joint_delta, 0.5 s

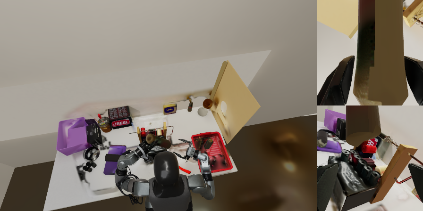R joints -3 -23 -16 -33 20 3 62, 238 -88 213, 50 87 1, 82 -47 33, 81. L joints -33 47 21 -37 41 -52 -43, 257 60 301, 62 -78 -10, 56 53 -64, 59. Camera -132 45 1238, 56 -3 -83, -8 -100 -2

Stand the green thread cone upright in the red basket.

R510535533461510446496501 L500500500500500500500459
